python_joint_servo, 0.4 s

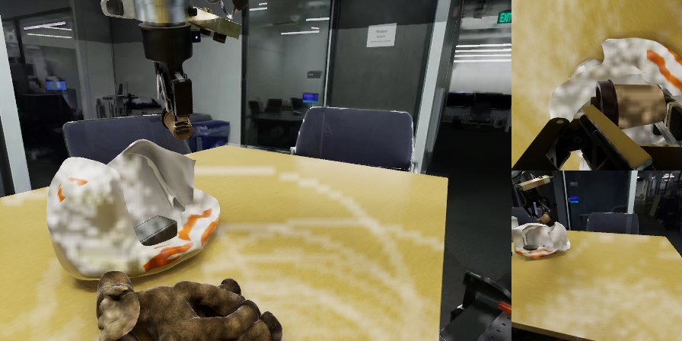R joints 19 15 20 -100 -26 120 -34, 571 346 209, 27 -17 -95, -96 8 -29, 59. Camera 21 543 275, 80 -54 -26, -55 -83 3
arm.servo_j([0.334, 0.270, 0.341, -1.748, -0.456, 2.099, -0.586])
arm.gripper.move(0.059)

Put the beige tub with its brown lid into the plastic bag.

arm.servo_j([0.407, 0.370, 0.340, -1.608, -0.551, 2.006, -0.476])
arm.gripper.move(0.018)
